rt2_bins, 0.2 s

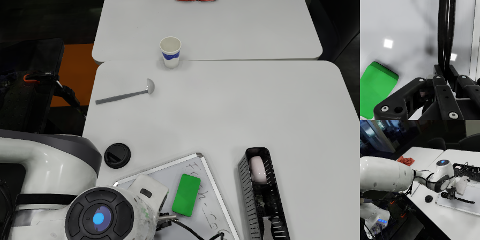R 497 -338 68, 1 0 -100, -97 -23 -1, 14. Camera 585 -363 682, 1 46 -89, 100 -5 -1

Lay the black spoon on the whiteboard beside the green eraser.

0 128 129 117 128 128 128 255
